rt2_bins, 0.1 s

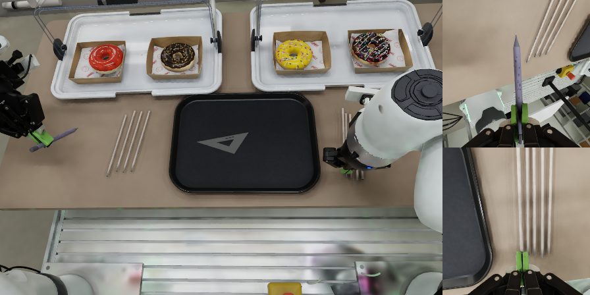R 263 -222 42, 14 -3 -99, -14 -99 1, 3. L 304 418 125, -46 -50 -73, 21 -86 46, 9. Camera -6 2 712, 43 6 -90, 1 -100 -7

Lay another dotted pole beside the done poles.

0 128 128 125 128 128 128 254 128 128 128 128 128 128 255
